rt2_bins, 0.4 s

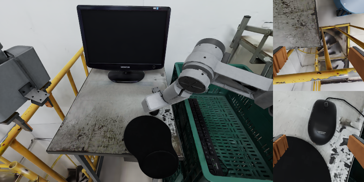R 660 -76 83, 55 12 -83, 33 -94 9, 68. L 501 250 220, 1 0 -100, -99 17 -1, 68. Base. Camera 296 0 482, 75 1 -66, 0 -100 -1

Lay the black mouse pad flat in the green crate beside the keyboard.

0 70 126 128 78 121 210 0 128 128 128 128 128 128 2 128 128 128
